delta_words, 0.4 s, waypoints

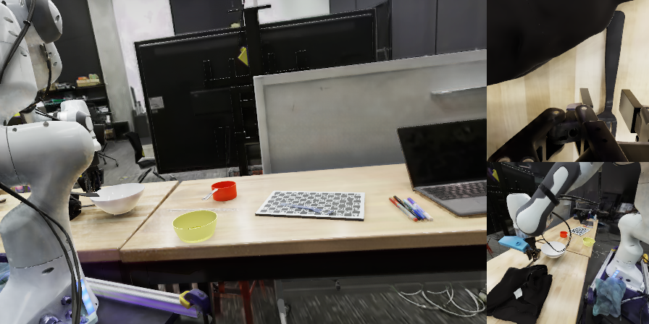R -581 334 1116, 1 100 -2, 7 1 100, 32. Camera 375, -3 23 97, 99 11 0

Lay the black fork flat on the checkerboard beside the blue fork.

R down 28 away 9 tipaway 0 open 1
